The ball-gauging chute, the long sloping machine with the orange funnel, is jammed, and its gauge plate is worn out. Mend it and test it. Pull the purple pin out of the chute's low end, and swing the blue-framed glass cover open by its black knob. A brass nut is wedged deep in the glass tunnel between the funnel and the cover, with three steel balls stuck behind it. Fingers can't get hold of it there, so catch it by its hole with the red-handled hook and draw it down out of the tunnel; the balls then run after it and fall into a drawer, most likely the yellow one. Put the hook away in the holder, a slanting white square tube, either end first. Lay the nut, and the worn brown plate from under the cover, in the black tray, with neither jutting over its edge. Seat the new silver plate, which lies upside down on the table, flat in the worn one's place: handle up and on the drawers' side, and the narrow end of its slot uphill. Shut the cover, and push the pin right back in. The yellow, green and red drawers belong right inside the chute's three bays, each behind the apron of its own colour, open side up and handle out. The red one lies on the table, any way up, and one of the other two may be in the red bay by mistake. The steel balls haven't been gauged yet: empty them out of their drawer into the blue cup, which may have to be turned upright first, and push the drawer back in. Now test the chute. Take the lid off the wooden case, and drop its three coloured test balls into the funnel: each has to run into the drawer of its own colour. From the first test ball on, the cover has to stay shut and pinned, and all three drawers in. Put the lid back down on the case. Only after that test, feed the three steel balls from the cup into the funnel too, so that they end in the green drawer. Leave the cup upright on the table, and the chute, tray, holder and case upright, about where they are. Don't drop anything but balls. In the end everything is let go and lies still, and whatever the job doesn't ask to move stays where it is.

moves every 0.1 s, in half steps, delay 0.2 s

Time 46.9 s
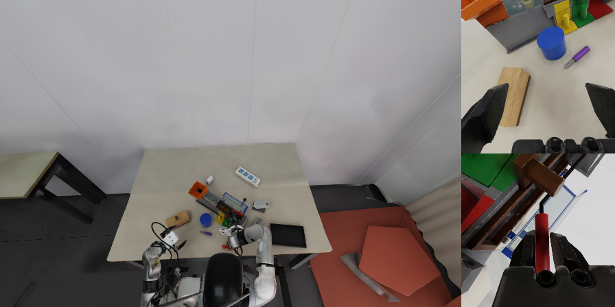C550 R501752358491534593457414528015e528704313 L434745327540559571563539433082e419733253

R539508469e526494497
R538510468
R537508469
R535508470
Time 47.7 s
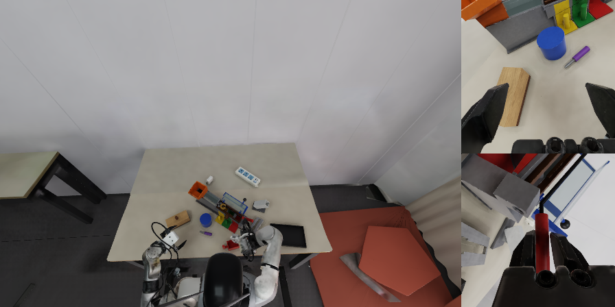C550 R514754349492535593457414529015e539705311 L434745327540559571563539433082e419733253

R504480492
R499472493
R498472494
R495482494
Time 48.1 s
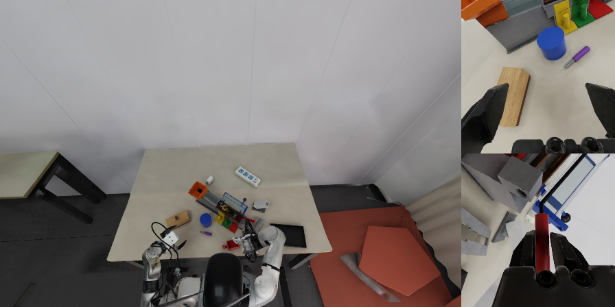C550 R516751348492535594457414528015e541704311 L434745327540559571563539433082e419733253

R495490497
R495496497
R493496498
R493496498
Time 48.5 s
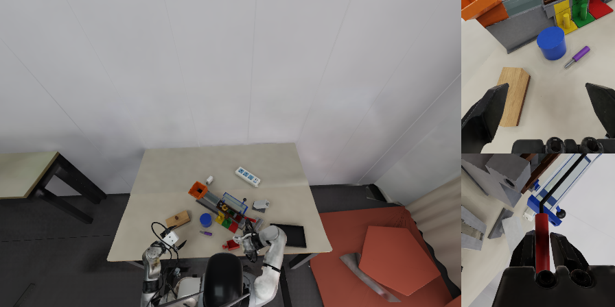C550 R517749348493536593457415529015e541701310 L434745327540559571563539433082e419733253

R493496498
R493498498
R496498498
hold
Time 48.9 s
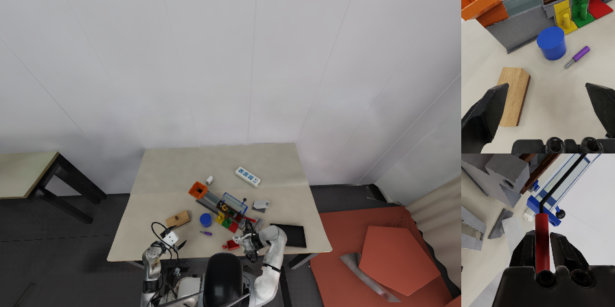C550 R516749348492536593457414529015e541701310 L434745327540559571563539433082e419733253

hold
hold
hold
R518468519506502511490
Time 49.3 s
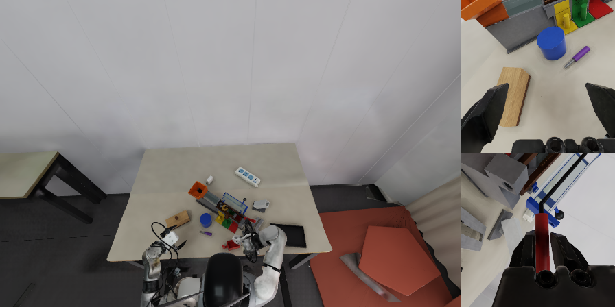C550 R516749347491536593457414529015e543699309 L434745327540559571563539433082e419733253

R534436537512504521490
R547406547517500528490
R543408542514494524490
R542404538511488517490
R540406535509486511490
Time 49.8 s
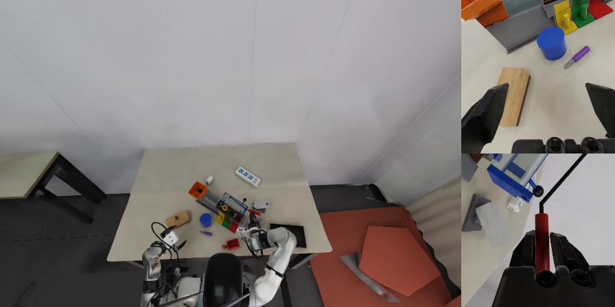C550 R525732355491524597470407520015e550689301 L434745327540559571563539433082e419733253

R544404527507482502490
R547408524505480496490e561504403
R552406520503476485490e560526407
R549402517505472473490
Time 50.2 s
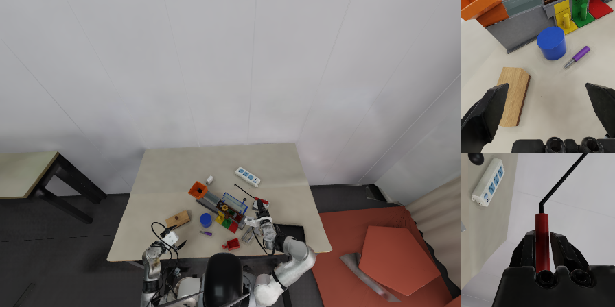C550 R532712361481516597476403511015e560681286 L434745327540559571563539433082e419733253

R539400510506470462490
R542420505502472458490
R541448501498478456490
R538462500497480454490
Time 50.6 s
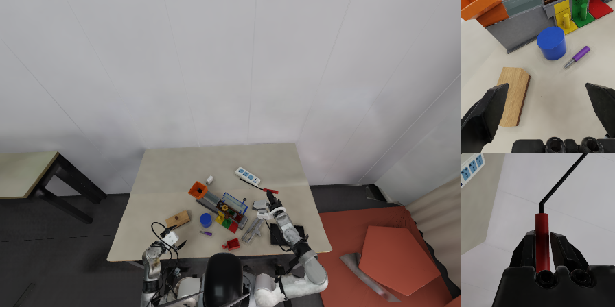C550 R540696362469516594460408502015e566684274 L434745327540559571563539433082e419733253

R533478500497484454490e496496514
R530490502496486452490e494494518
R528500503497490454490
R527504505497492454490
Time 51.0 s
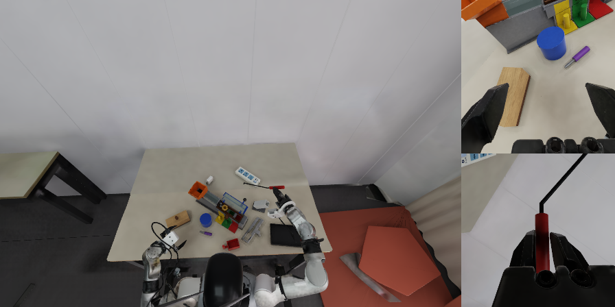C550 R546693362464528589437422499015e566683275 L434744327540559571563539433082e419733253

R529524508495494455490
R531536511493498455490
R538552513491502453490
R541562513491504453490
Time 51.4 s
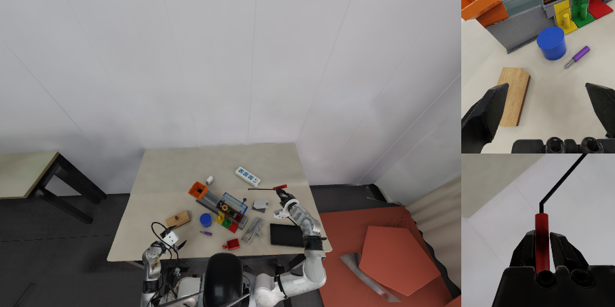C550 R550697362469539587418442497015e565682277 L434744327540559571563539433082e419733253

R545568513494508454490
R543572512495508455490
R532550508498506468490
R531544507499508473490
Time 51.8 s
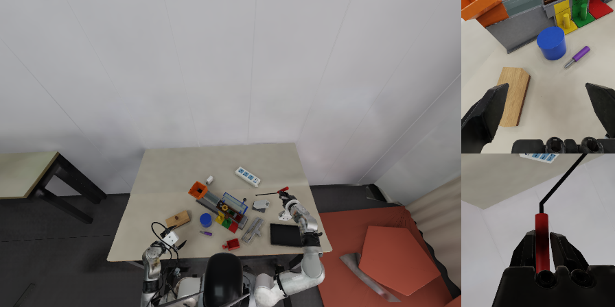C550 R557709364483549585406465501015e564682279 L434744327540559571563539433082e419733253

R528540503500508477490
R530546502500510477490e510520503
R527536502500508480490e508520501
R517516505503506485490
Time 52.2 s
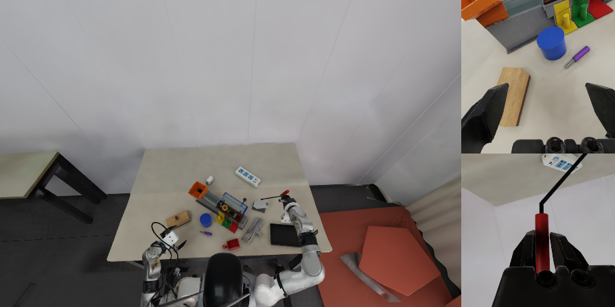C550 R562718364493553584402479505015e565684279 L434744327540559571563539433082e419733253

R509500508506504488490
R511506504504504492490
R514512502501504492490
R514512502501504492490
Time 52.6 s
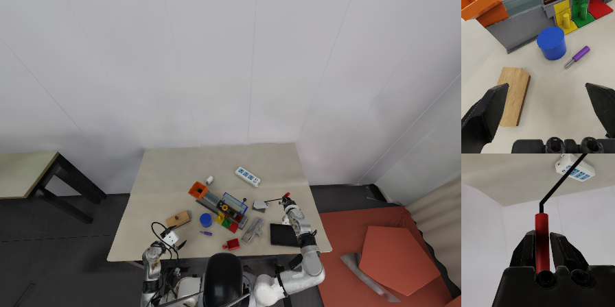C550 R564722364498553585401485507015e566686279 L434744327540559571563539433082e419733253

R516514500501506492490
R516516500501506492490
R513512500501504492490
R511506501501504494490
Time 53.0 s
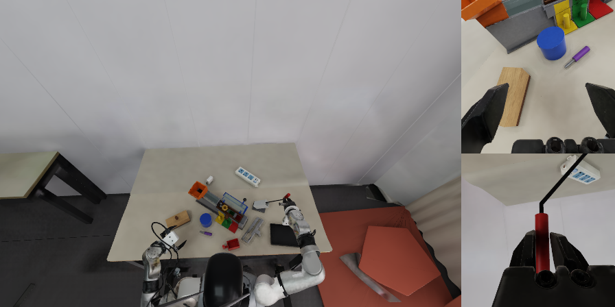C550 R565725364501553585401489508015e566686280 L434744327540559571563539433082e419733253

R507502502
R508502501
R507500502
R507500502
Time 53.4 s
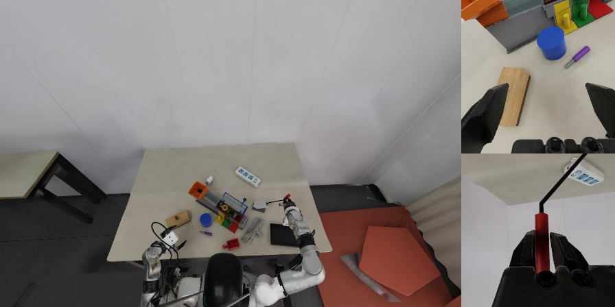C550 R566725364503553585401491509015e566687280 L434744327540559571563539433082e419733253

R507500502
R504498502
hold
hold
